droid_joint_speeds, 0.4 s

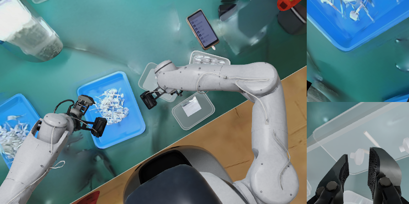R joints -8 -56 -21 -81 -38 -34 52, 404 -185 29, 0 0 -100, 99 11 0, 23. L joints -6 -49 30 -88 96 -35 9, 454 156 123, 16 -33 -93, -58 73 -36, 120. Camera 260 -40 1360, 8 -5 -100, -48 -88 0

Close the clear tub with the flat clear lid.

[0.15, 0.19, 0.18, -0.33, 0.24, -0.06, 0.36, 0.81, 0.00, 0.00, 0.00, 0.00, 0.00, 0.00, 0.00, 0.00]
